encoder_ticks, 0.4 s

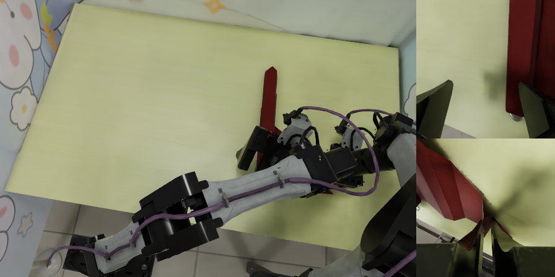R joints -20 114 72 -59 -23 -26, 272 -267 15, -4 42 -90, 5 -90 -43, 9. L joints -59 130 109 -70 -42 -53, 293 -84 75, 56 36 -74, 2 -90 -43, 87. Camera 88 -3 802, 30 6 -95, 18 -98 0
1815,3350,2862,1382,1790,1754,9,1378,3527,3286,1246,1566,1448,87

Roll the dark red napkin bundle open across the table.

1815,3353,2862,1379,1791,1753,0,1357,3600,3366,1255,1563,1407,87
